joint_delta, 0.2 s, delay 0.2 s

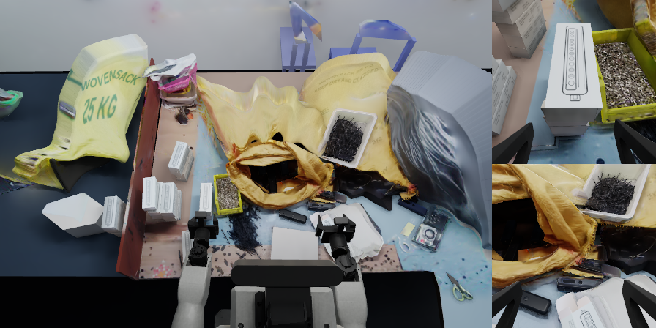R joints 30 -3 -3 127 -3 -26 1, 447 -247 235, 94 0 -34, 1 -100 1, 89. L joints -23 9 -2 -110 10 26 -6, 492 242 119, 87 1 -48, 0 -100 -1, 72. Camera 55 57 1388, 47 1 -88, 0 -100 -1

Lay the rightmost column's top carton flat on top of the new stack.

L550500497542503500505501
